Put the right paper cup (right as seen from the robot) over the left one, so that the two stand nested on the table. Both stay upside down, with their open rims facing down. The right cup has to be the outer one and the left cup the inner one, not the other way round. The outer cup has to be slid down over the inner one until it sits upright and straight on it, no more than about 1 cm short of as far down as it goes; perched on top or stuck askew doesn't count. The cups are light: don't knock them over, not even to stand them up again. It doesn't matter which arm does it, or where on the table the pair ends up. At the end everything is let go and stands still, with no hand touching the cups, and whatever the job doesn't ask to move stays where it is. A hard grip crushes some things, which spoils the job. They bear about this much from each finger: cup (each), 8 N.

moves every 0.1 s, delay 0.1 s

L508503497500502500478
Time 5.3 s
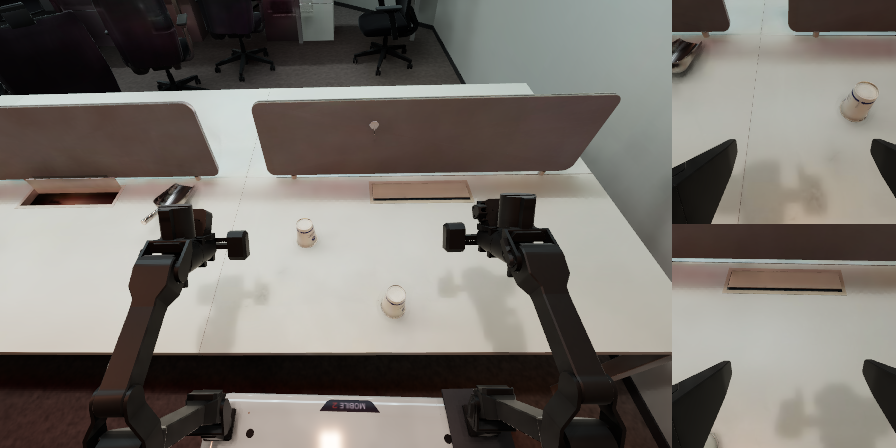C552 R580654365499564577600500502086 L427654361501565576600498500086

L516505494501505500478
L533511489502509499491
L545515485502513499509
L557519481502516498500
L562521479503517498500
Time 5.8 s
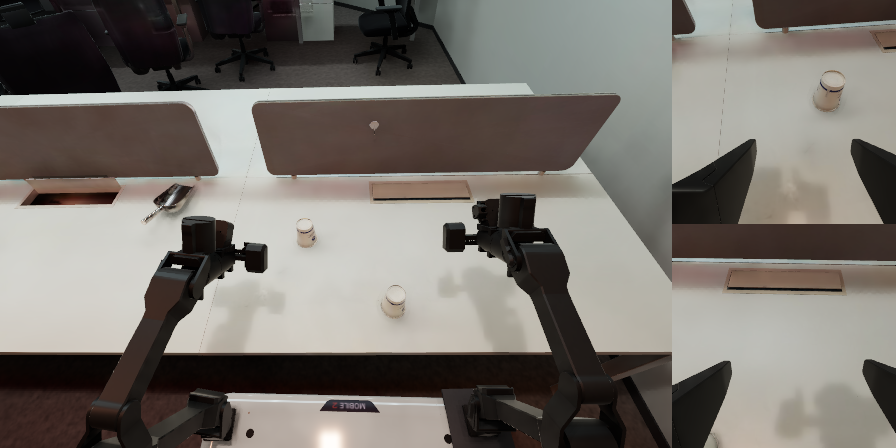C552 R580654365499564577600500502086 L442659357513563576599498485062

L564522478503518499500
L564523478503518499500
L564523478503518498500
L564523479503518498500
L564524479503518498500
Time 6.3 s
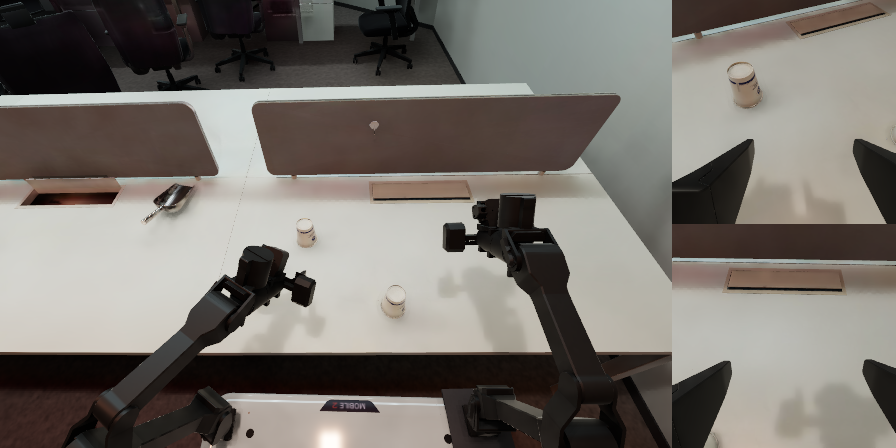C552 R580654365499564577600500502086 L474670347538559572589497455064

L563524480503518499500
L563525480503518498500
L564526481503518498500
L561528483502517499500
L558526484502517499500
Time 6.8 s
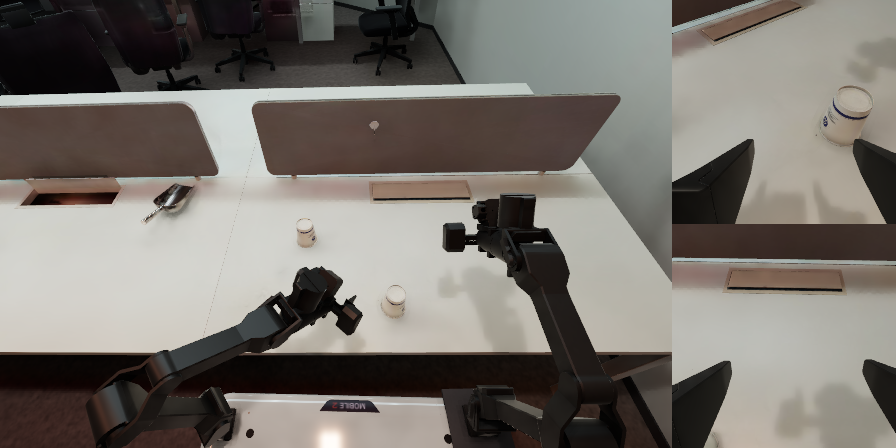C552 R580654365498564577600500502086 L506684339559555559572498430064

L548524489502514498500
L539521494502512498500
L526516498502508499500
L516512500501506500500
L507506501
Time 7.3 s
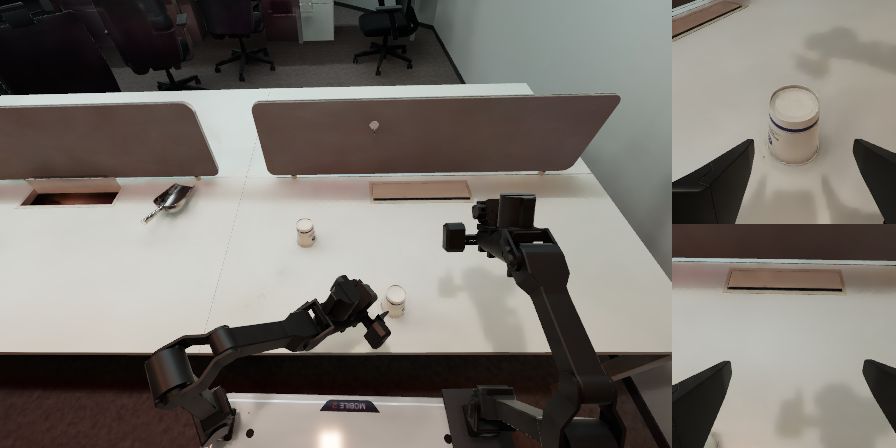C552 R580654365498564577600500502086 L525695336571552547556499417064

L503501500
hold
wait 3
L504502506
L508506511
L517512516
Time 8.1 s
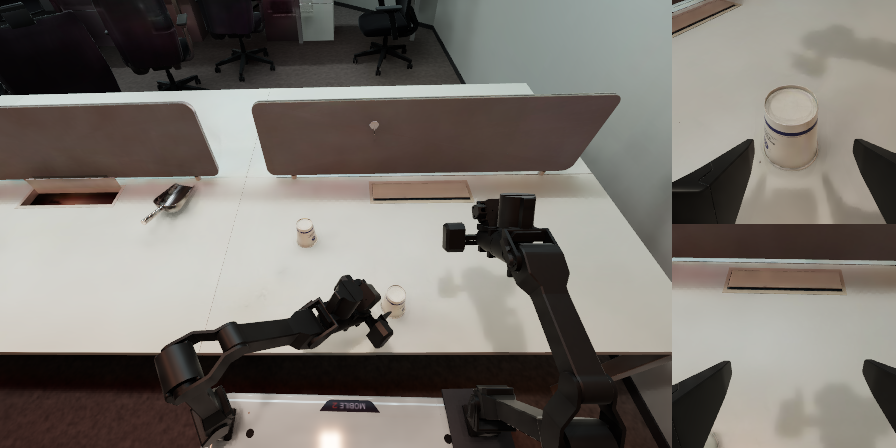C552 R580654365498564577600500502086 L527697337571552546555499416064

L525517517
L525519516
L523519513
L517517509
L513516507
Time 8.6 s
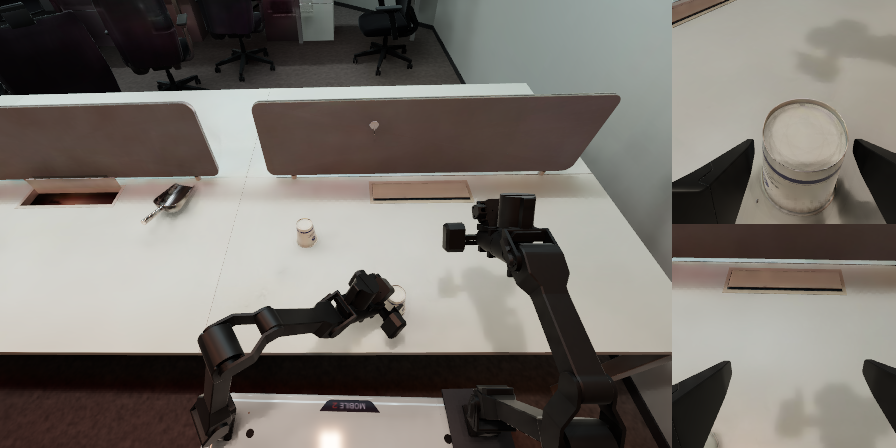C552 R580654365498564577600500502086 L537705345571553546555499416064

L507510505
L505507503
L502503501
hold
hold
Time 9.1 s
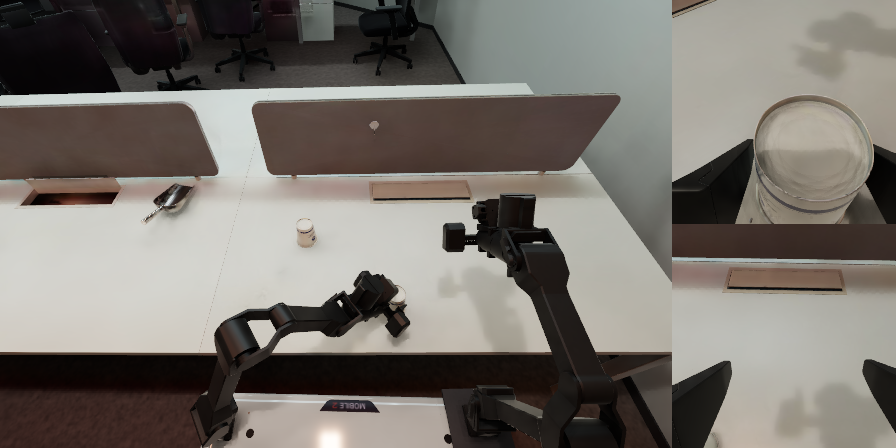C552 R580654365498564577600500502086 L540710347571553546555499416064

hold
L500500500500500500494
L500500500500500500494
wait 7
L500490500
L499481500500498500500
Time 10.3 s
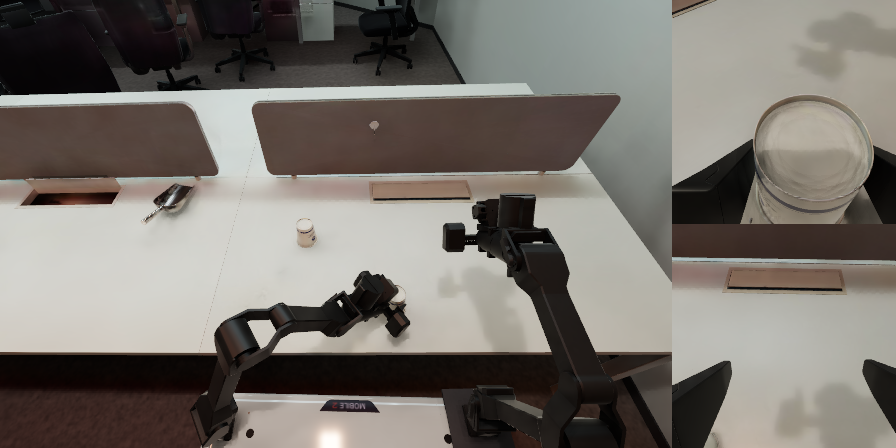C552 R580654365498564577600500502086 L540710347571553546555499416059

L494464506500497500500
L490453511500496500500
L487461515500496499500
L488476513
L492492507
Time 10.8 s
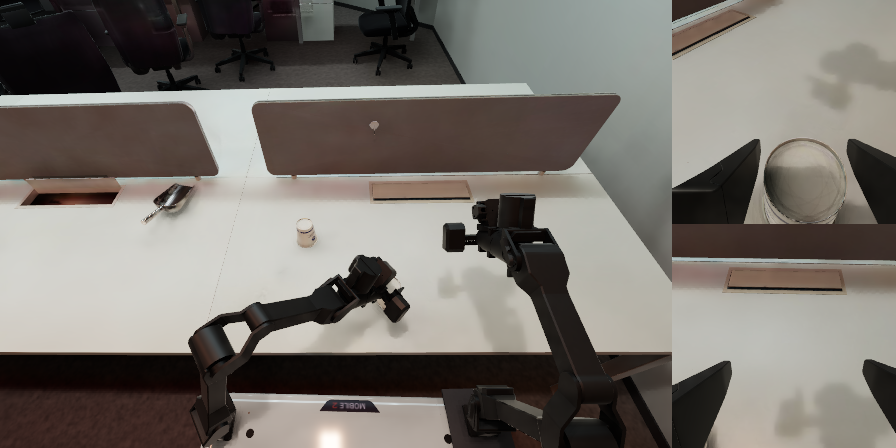C552 R580654365498564577600500502086 L536693351569552550559499419056

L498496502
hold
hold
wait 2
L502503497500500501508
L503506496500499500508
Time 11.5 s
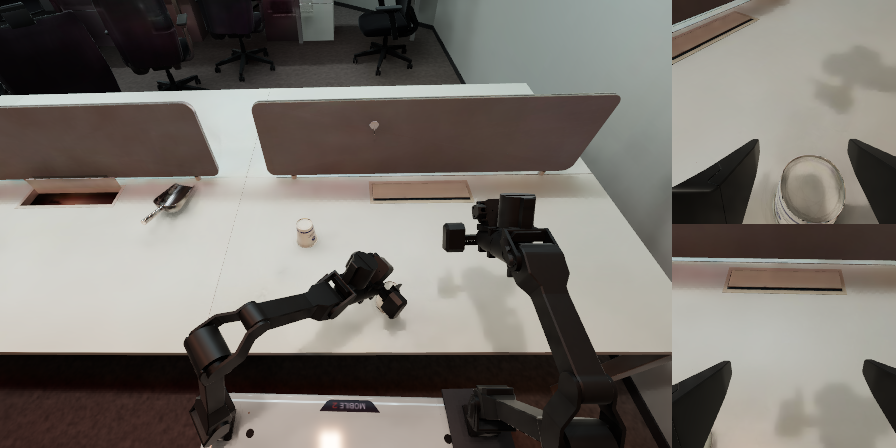C552 R580654365498564577600500502086 L535691352569552550559499419057

L504517494
L502525495
L501531496
L500532498
L500528499
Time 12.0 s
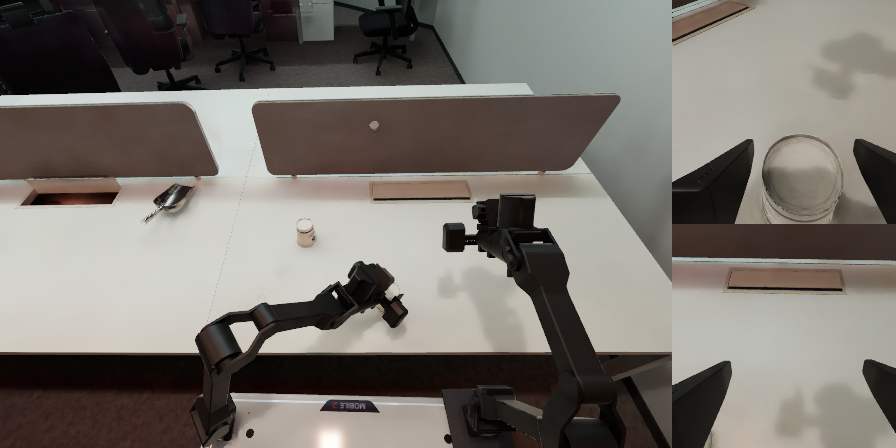C552 R580654365498564577600500502086 L537701350569552550559499419064

L499524500
L499516500
L499511500
L500505500
hold
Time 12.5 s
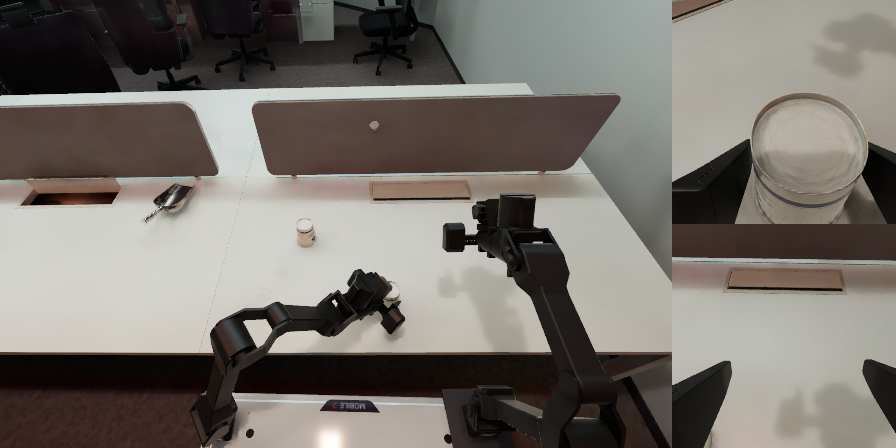C552 R580654365498564577600500502086 L536710350569552550559499419064

hold
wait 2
L500500500500500501494
L500500500500501500494
hold
hold
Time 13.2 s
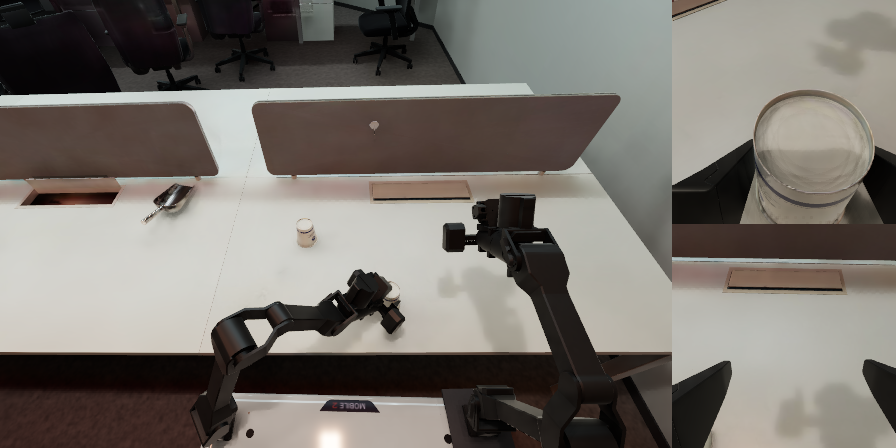C552 R580654365498564577600500502086 L536711350569552550559499419059

hold
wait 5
L500490500500499500500
L500481500
L495463506500497500500
L489452512500495500500
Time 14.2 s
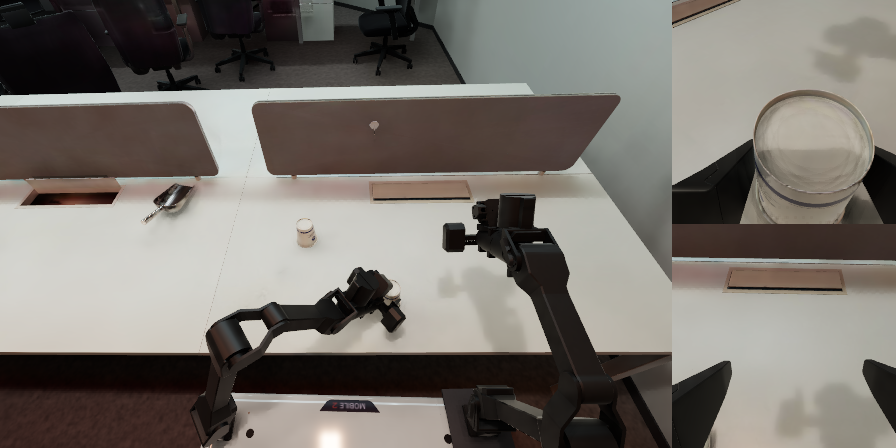C552 R580654365498564577600500502086 L536706350569553550559500419059

L487460515501496500500
L487476514500497500500
L493491507
L498496503
hold
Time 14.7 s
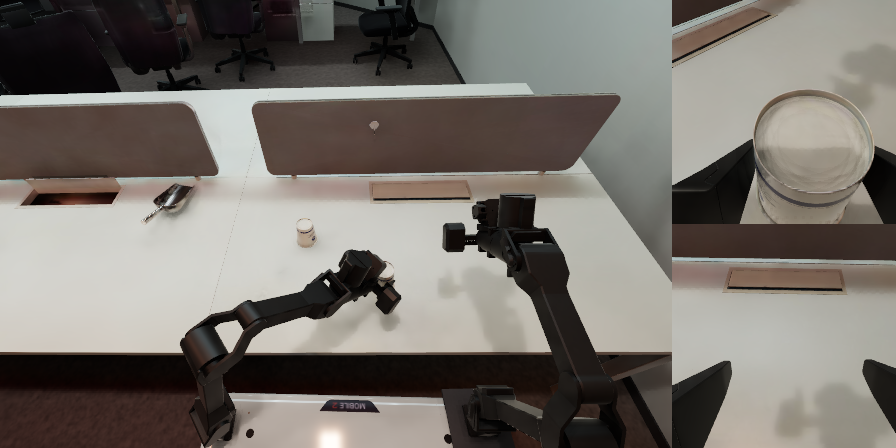C552 R580654365498564577600500502086 L531692356566553554564500423059

hold
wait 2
L495496505501499500500
L489492510500497500500
L476486524500493500500
L467482534500490500500
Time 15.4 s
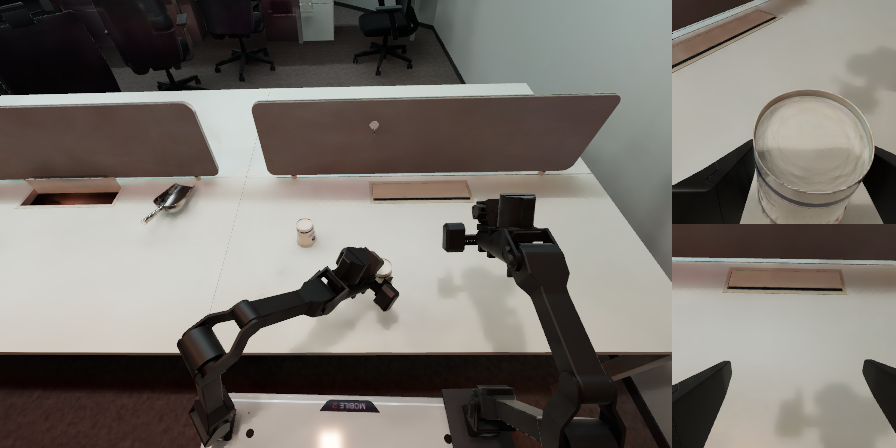C552 R580654365498564577600500502086 L529691357565552555565500424059

L457484545500487500500
L453487548500486500500
L451491551500486500500
L450494551500486500500
L450497551500486500500
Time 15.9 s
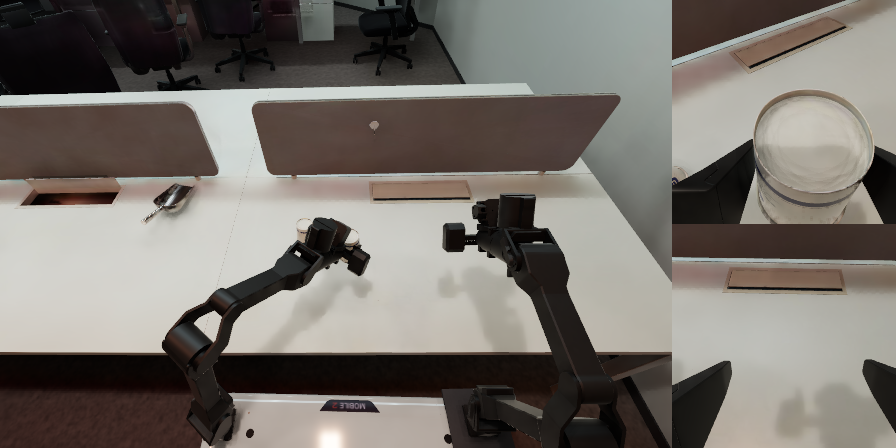C552 R580654365498564577600500502086 L505683380550552569581500442059

L450500551500486500500
L452500550501487500500
L453500548501487500500
L461499540500489500500
L468500533500491500500
